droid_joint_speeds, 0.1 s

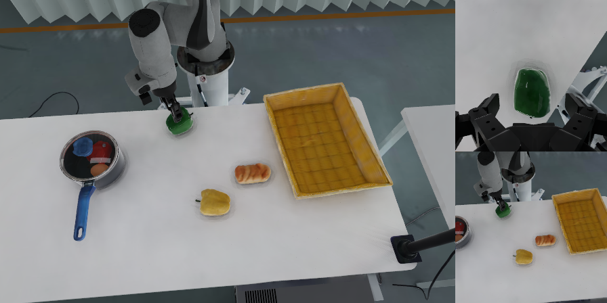R joints -16 -8 -7 -158 -2 150 -1, 360 -151 113, 0 0 -100, -91 -42 0, 85. Camera 926 -50 882, -45 6 -89, 14 99 0

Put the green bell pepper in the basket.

[0.02, -0.03, 0.03, -0.06, 0.00, 0.03, 0.05, 0.00]
